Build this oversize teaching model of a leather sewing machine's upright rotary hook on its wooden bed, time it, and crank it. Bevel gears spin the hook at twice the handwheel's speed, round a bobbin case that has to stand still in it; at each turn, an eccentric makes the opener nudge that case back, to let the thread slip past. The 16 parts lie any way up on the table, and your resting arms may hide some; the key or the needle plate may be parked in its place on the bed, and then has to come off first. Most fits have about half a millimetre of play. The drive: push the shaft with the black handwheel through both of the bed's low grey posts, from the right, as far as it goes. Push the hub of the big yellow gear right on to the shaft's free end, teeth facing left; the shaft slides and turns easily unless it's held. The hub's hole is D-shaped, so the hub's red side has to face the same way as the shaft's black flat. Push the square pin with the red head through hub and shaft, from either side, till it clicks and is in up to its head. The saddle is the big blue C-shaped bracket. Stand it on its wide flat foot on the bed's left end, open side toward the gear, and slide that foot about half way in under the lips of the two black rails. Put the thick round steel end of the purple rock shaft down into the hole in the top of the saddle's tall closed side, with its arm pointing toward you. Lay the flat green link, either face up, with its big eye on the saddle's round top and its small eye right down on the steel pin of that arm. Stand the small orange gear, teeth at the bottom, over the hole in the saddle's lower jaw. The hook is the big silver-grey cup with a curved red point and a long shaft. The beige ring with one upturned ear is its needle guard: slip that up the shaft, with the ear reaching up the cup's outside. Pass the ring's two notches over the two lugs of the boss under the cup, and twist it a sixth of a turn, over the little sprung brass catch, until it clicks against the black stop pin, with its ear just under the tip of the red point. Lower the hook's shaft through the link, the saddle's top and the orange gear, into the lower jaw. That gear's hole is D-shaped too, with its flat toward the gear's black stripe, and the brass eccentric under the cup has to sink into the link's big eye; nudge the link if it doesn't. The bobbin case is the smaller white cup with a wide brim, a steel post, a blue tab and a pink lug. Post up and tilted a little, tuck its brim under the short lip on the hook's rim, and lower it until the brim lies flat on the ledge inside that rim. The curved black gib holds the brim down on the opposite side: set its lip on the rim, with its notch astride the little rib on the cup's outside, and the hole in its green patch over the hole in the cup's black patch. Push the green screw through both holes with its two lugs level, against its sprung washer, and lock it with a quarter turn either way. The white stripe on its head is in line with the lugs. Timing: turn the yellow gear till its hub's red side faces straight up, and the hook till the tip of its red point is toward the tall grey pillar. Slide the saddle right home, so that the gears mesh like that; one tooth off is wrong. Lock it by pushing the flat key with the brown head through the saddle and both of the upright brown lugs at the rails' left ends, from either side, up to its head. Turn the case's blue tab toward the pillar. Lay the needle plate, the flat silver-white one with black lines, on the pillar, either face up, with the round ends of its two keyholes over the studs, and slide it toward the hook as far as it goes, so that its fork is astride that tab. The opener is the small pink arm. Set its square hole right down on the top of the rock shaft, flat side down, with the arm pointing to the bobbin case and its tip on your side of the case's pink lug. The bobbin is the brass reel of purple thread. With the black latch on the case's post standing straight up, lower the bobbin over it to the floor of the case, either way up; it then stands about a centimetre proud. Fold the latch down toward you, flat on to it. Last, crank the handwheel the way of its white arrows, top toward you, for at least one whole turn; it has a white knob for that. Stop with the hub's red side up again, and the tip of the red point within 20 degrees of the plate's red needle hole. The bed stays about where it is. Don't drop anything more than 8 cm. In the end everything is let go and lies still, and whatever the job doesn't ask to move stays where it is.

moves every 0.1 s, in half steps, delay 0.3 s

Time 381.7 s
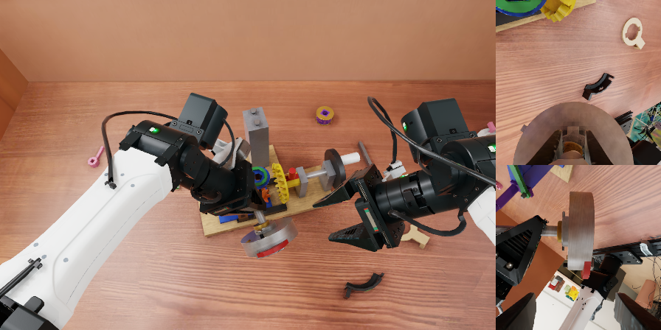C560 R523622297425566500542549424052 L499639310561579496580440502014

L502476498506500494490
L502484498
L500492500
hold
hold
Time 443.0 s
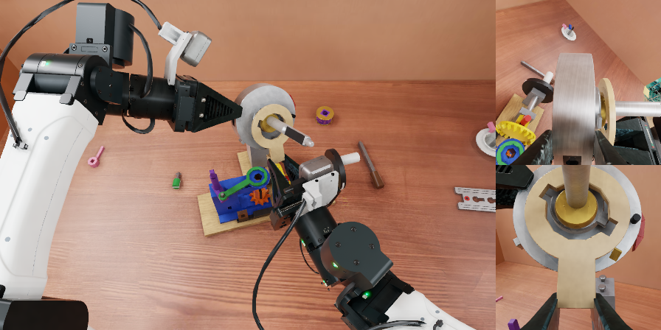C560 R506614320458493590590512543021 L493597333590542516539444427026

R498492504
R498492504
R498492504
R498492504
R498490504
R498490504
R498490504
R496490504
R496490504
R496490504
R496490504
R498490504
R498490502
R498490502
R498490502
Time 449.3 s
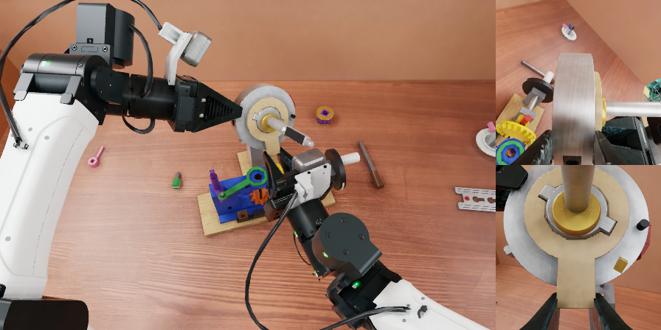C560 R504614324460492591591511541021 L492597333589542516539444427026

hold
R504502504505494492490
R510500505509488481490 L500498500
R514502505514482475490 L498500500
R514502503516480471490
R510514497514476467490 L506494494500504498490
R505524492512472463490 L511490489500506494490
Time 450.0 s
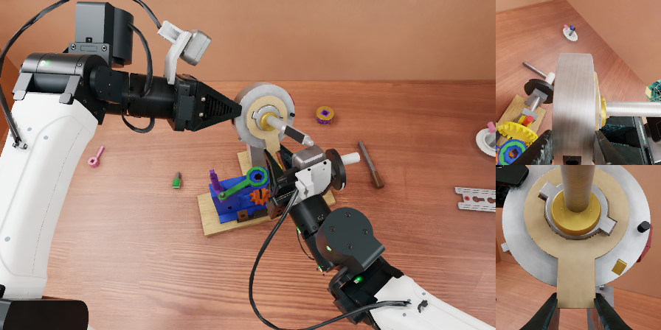C560 R504614326454492588588504546021 L492597334589542517540445427026

R499532486508472465490 L513484487501508492490
R493538480504472470490 L515480485501508492490
R484546477502472472490 L515474483503510490490
R480552475500470470490 L517470483505510488490
R476558472500464464490 L519460481507512484490
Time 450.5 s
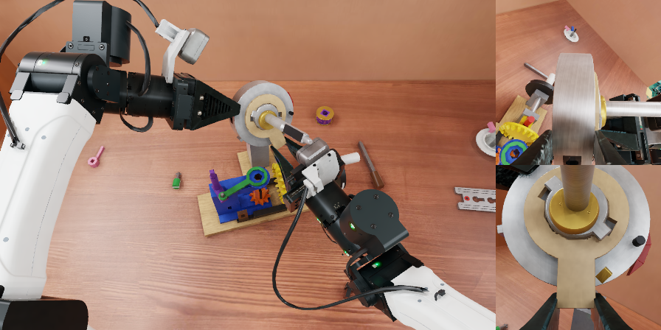C560 R507614327442492581581484557021 L492596333589542517540445426026

R476566468499456460490 L520452477507514482490
R478562467503456460490 L520454475507514482490
R478560469505454462490 L520454475507514482490
R478558469505454462490 L520454475507514482490
R478554469505454462490 L518456477507512484490
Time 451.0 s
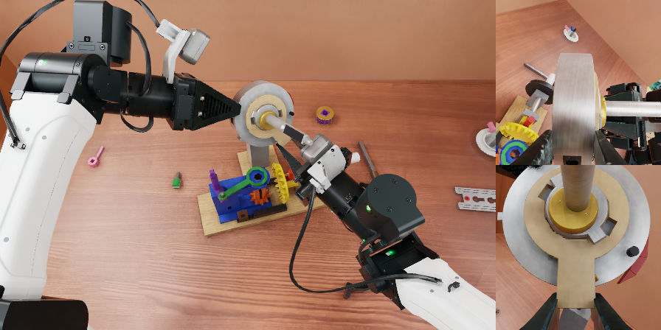C560 R510613329433495574571468562021 L492596333589542517540446426026

R478552471506456464490 L518456477505512484490
R478550471508456465490 L518456477505512484490
R480548473508456465490 L518456477507512484490
R480544473510456465490 L518456477507514484490
R480540475510458467490 L518456477507514484490
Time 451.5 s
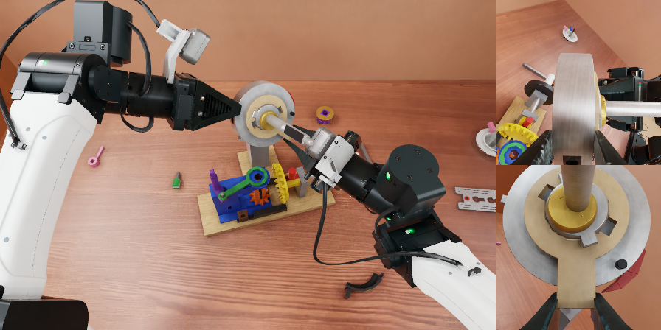C560 R512611331424501564555449566021 L492596333589542517539445426026

R480538477512458469490 L518456477507512484490
R481538479510462471490 L518454477507512484490
R481538479510464473490 L518456477507512484490
R480538477509468477490 L518456477507512484490
R479538479507470478490 L518456477507514484490
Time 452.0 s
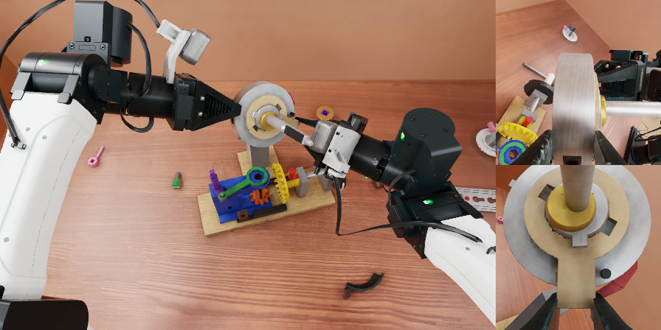C560 R514609333416511554534434567021 L492596333589542516539445426026

R479538479511468477490 L518458475507514484490
R479538481512468475490 L518456477507514484490
R478542477511472481490 L518458477507514484490
R476544476509474485490 L518456475507514484490
R476548474505478488490 L518456475507514484490
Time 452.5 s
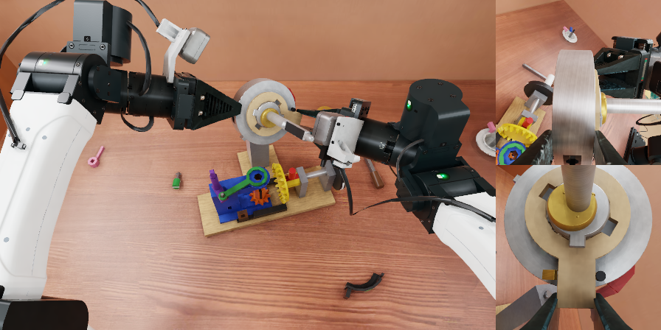C560 R515607335414518548521428566021 L492596333589541517539445426026

R476548472501478490490 L518456475507514484490
R476550472501478490490 L518456475507514484490
R476550472501478492490 L518456475507514484490
R476550472499478492490 L518458477507512484490
R474554470499478492490 L518460477505512484490
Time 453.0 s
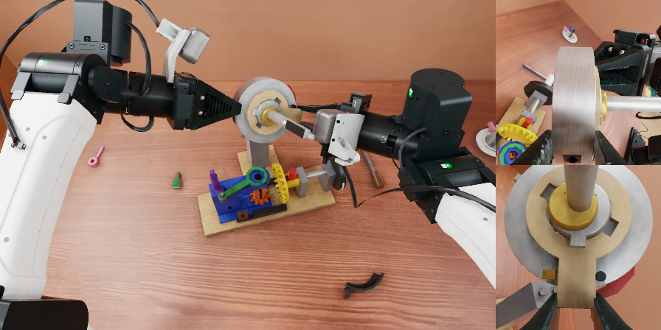C560 R515607336414519547519426564021 L492596333590541517539445426026

R474554470497478492490 L516460477505512484490
R474556470497478492490 L516462475505512486490
R474556470497478492490 L516460475505512486490
R476546474498482494490 L513468481503510488490
R478536477498486494490 L511476485503508490490
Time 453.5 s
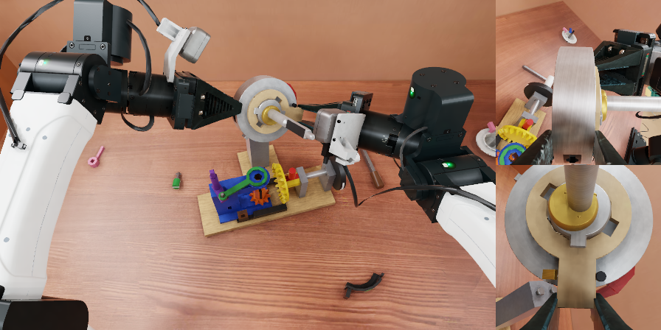C560 R515606336414518548519425563021 L493595334590541517539446425026

R485530483498488496490 L507480489501506492490
R489524487498490496490 L503484492502504494490
R491520489498492498490 L502488494502502496490
R491518491498494498490 L502490494
R493516492 L500494496
R498510494498496498490 L498498498500500498490
R498506498498498500490 L498502500500498500490
R498502498498500500490 L496504502
R498502498 L494506502498498502490
R496504496 L494508500
R496504496 L494506502
R496506496 L494508502
R496506496 L494508502
R496508496 L496510502
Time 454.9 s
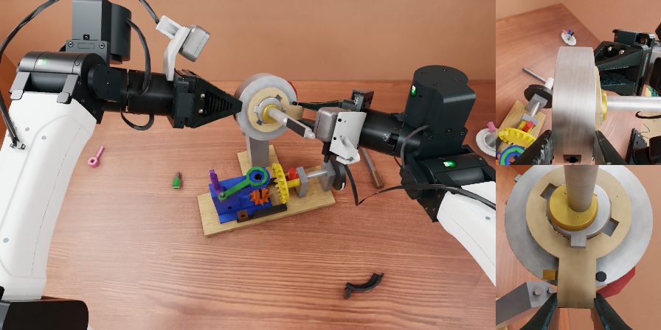C560 R516605336414518548519424563021 L493595334590540517538447425026

R498506498 L494510502
R500508498 L494510502
R498506498 L496510502
R498508498 L496510502
R498508498 L494510502
R498508498 L494510502
R498506498 L496510502
R500508498 L494508502
R500506498 L494510502
R500506498 L494508502
R500506498 L494510502
R500506498 L494510502
R500506498 L494508502
R500506498 L496510502
R500506498 L496510502
R500506498 L494508502
R500506498 L496508502
R500506500 L496508502
R500506500 L496508502
R500506500 L494508502
R500506500500500500514 L494508502
R500506500500500500513 L496508502
R500506500500500500511 L496508502
R500506500 L492514505498496504490
R500506500 L492516507498494506490
R500506500 L492516507496494506490
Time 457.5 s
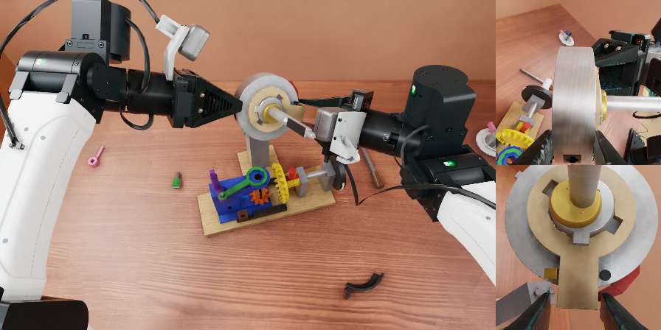C560 R516605336414518547519425563033 L493594333591539516536446424026

R510504495 L491518509496494506490
R517502491 L491518509496494506490
R523500482 L490518507496494506490
R531494478 L491518509497494508490
R538482467 L491518509497494508490
R540472461506496502500 L491518509499494508490
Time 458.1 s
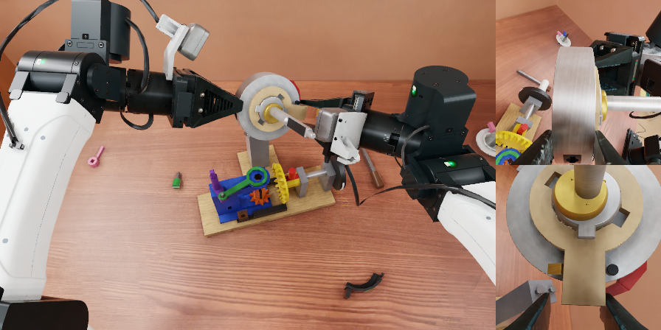C560 R517607336414520548519426564033 L493594333591538515535445424026

R535468460508496501500 L491522511499494508490
R522474466508494501500 L491524511497494508490
R516480471506494502500 L491524511497494508490
R516484473504494502500 L491522511497494508490
R518484473506496502500 L491522511497494508490
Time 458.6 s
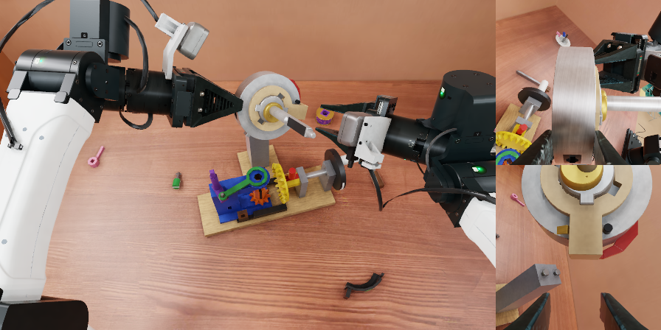C560 R525605333415520549520426564033 L493593333591538515535446424026

R516480473506496502500 L491522511497494508490
R514480473506496502500 L491524511497494508490
R514482475506496502500 L491524511497494508490
R514482475506496502500 L491522511497494508490
R510484475506494502500 L491522511497494508490
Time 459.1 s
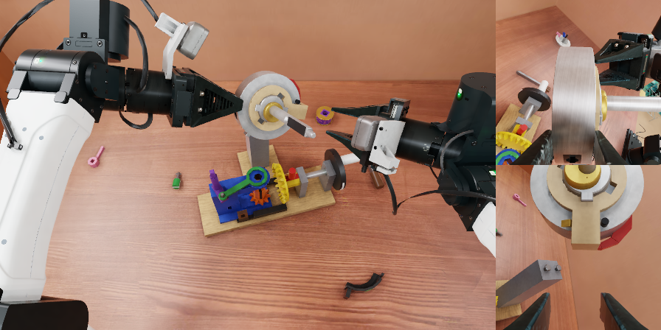C560 R528605331415520548519427565033 L493593333591538515535446424026

R505484480506494502500 L491522511497494508490
R501486482506496502500 L491522511499494508490
R499486482504496502500 L491522511499494508490
R499486484 L493522511498494506490
R499484484 L493520509498494506490
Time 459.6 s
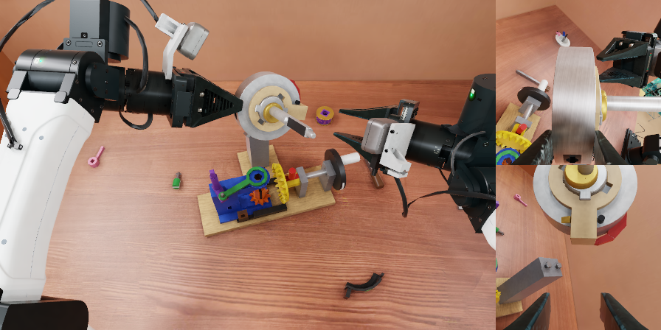C560 R530605330415520548519426565033 L493593333591538515536445424026

R501484484506498502500 L495520508496496506490
R499484484506498502500 L494522506496496506490
R499484484506498502500 L492522507496494506490
R499484486506496502500 L493520509496494506490
R501484486 L492520507496494506490
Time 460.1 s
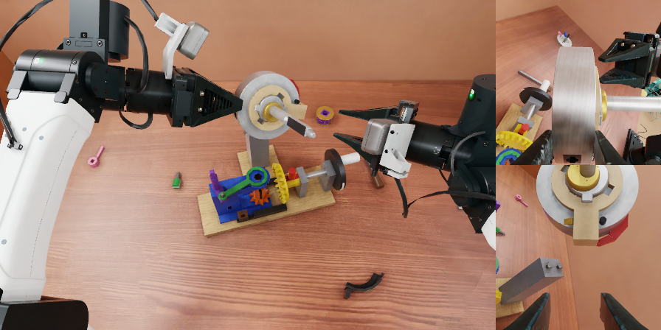C560 R530605329415520548519426565033 L493593333591538516536446424026

R499486486 L494520506496496506490
R501484488 L494520506496496506490
R501486488 L492520507496496506490
R501486488 L493520509496494506490
R501486488 L493520509498496506490
R501486488 L495520508498496506490
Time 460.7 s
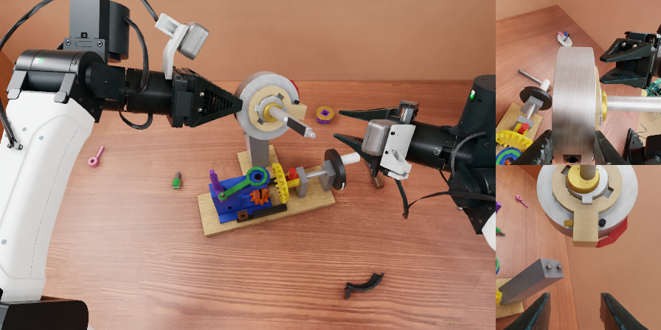C560 R530605329414520548519426565033 L493593333591539516536446424026

R501486488 L495518508498496506490
R499486488 L495518508498496506490
R499490492 L493518509498496506490
R500496496 L493518509498494506490
L493518509498496506490
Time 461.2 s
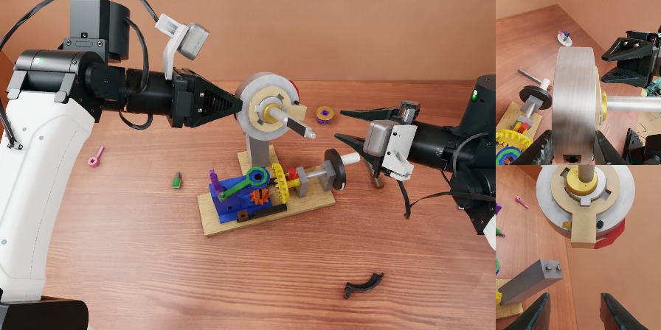C560 R530603328414519547519425564033 L493593333591539516536446424026

L495520508498496504490
L495518508498496504490
L494520506496496504490
L494520506496496506490
L494520506496496506490
L494520506496496504490
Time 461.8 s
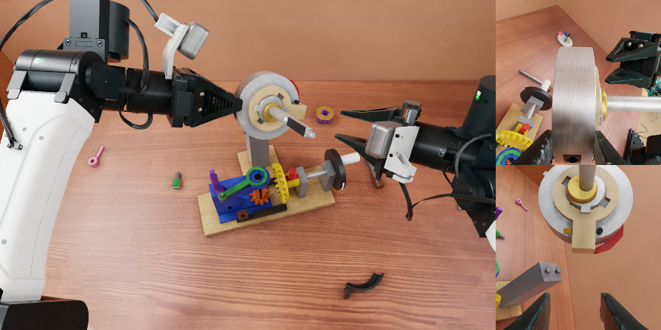C560 R530603328414518547518425564033 L493593333591539516536446424026

L501542488491496519490
L508566467484498531490
L508566469486498533490
L508572465491500539490
L503582458491500545490
L498572466493500539490
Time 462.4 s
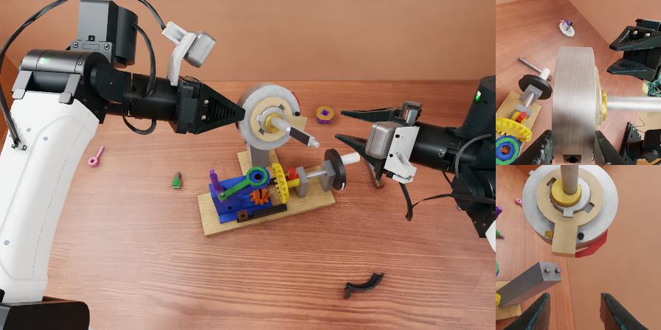C560 R530603328414518547518425563033 L495598329587547512540444427026

L497578462495500542490
L495584458495500546490
L494576464495498542490
L493578460497498544490
L491586458497498550490
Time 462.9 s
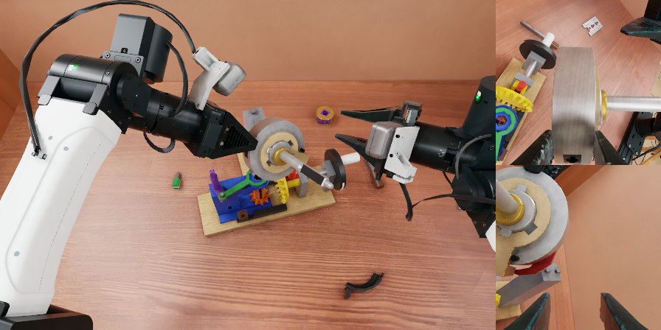C560 R530603328414518547518425563033 L498608321576565507549451428026

L488574467497496544490
L488578467501496546490
L486586463503496552490
L482574471503494546490
L482576471507494548490
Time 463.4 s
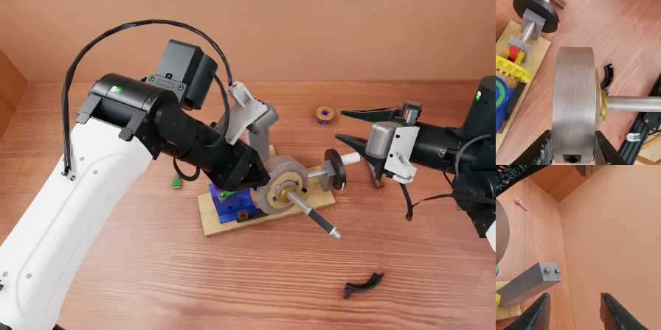C560 R530603328414518547518425563033 L501617313561579503553461425026

L480582469513494551490
L474570478511492545490
L476574474513494547490
L476578474521494551490
L476592466528498558490
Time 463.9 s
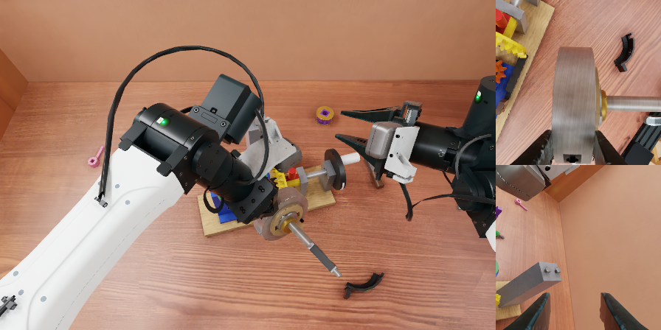C560 R530603328414518547518425563033 L505628303543590502555476420026

L476594464530498560490
L470588472538498560490
L467584480544496557490
L460560501539492546490
L459556511539492542490
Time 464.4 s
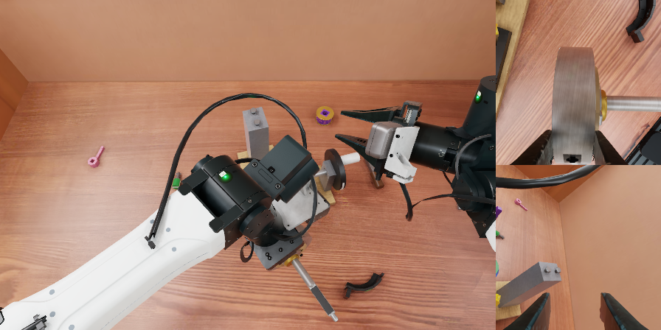C560 R530603328414518547518425563033 L508642291522597508551496414026

L461554515541492537490
L461560513541494539490
L461556511535494538490
L459552523532492532490
L458550533528490528490
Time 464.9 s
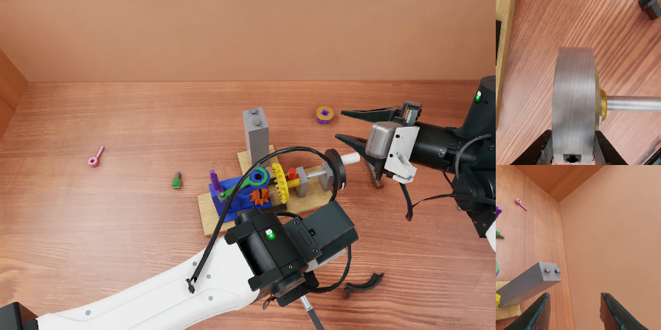C560 R530603328414518547518425563033 L510650284509597520545514412026

L456548535526490526490
L456546533524492526490
L456544531524492526490
L456544529522492527490
L456544529522492527490
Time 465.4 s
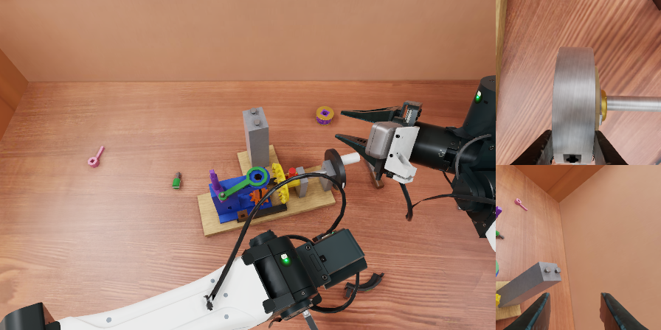C560 R530603327414518547518425563033 L510655283507597525544519412026

L458540529522492527490
L456534527522492525490
L456528529524492524490
L456526529524492524490
L458524529524492524490
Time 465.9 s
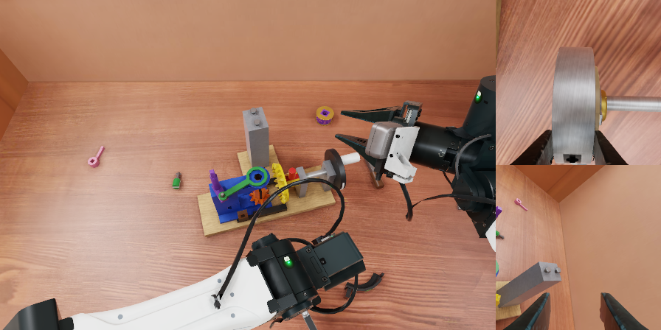C560 R530603327414518547518425563033 L510658283506597525544520413026

L458524529524494524490
L458524529522494525490
L456524529522494525490
L456524531522492525490
L456524529522494525490
L458524529522494525490
L458524529522494525490
L456524531522492525490
L456524529522494525490
L458524531522494525490
L458524531522494525490
L458524529522494525490
L456524529522494525490
L456524531522492525490
L458524529522494525490
L458524529522494525490
L456524531522494525490
L458524531522494525490
L458524531522494525490
L456524529522492525490
L458524529522494525490
L473518518513496515490
L487512509507496508490
L496510502502498504490
L492508507506498506490
L489506517511496507490
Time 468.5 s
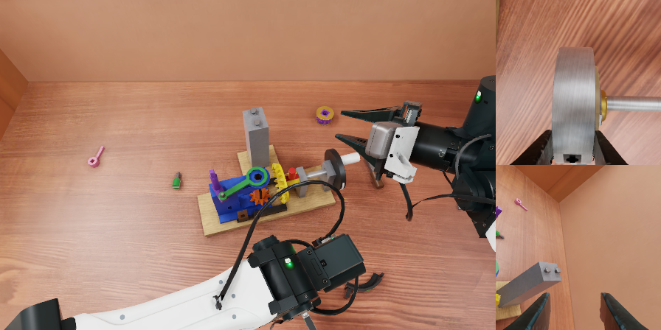C560 R530603327414518547518425563033 L510659282506597523544518412026

L485504523515496509490
L484504527519494511490
L482504529519494511490
L482504531521494511490
L482504531521494511490
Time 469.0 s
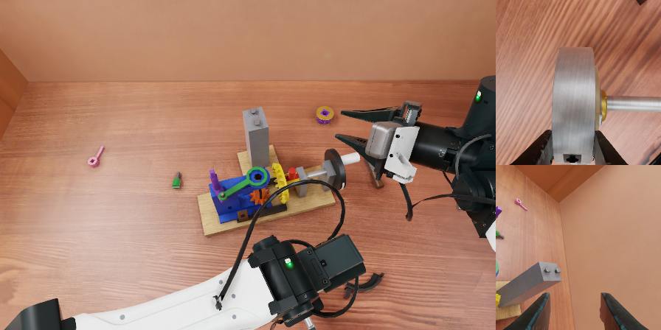C560 R530603327414518547518425563033 L512659279509598517544511411026

L482504529521494513490
L480504529519494513490
L480504529519494513490
L480504529519494513490
L478506532521494515490
L476506534523494515490
L472508536523494516490
L470508536523494516490
L468510536525494518490
